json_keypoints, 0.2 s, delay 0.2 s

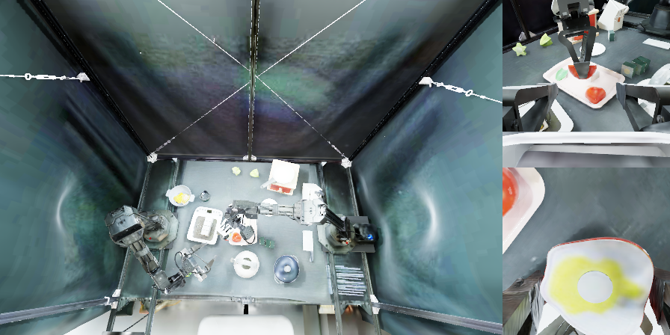R -34 102 117, -40 19 -90, -70 57 43, 49. L -114 167 164, 67 -68 -31, -72 -69 -6, 63. Camera -218 7 1238, 44 -1 -90, 2 -100 2
{"right": {"points": [13.8, 78.6, 224.2, -9.7, 81.8, 101.6, -58.5, 121.2, 131.6]}, "left": {"points": [-193.8, 248.8, 201.2, -143.7, 138.8, 162.1, -83.5, 196.1, 166.9]}}

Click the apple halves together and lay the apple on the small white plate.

{"right": {"points": [-4.1, 81.2, 242.6, -44.6, 94.4, 126.0, -82.9, 131.2, 160.8]}, "left": {"points": [-192.8, 241.8, 192.5, -147.5, 130.6, 150.8, -85.1, 186.2, 154.3]}}
